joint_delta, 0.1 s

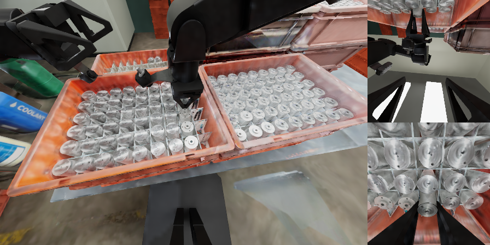R joints -111 12 111 -110 -101 8 67, 428 23 206, 0 2 -100, 98 18 0, 34. L joints 87 -70 -89 98 -94 62 -4, 465 192 354, 0 -100 1, 100 0 0, 83. Torso joints 80. Base. Camera 218 25 444, 50 0 -87, 0 -100 0

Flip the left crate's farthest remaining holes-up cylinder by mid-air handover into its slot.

R505499503500506499497484 L500500500500500500500501 B500500500
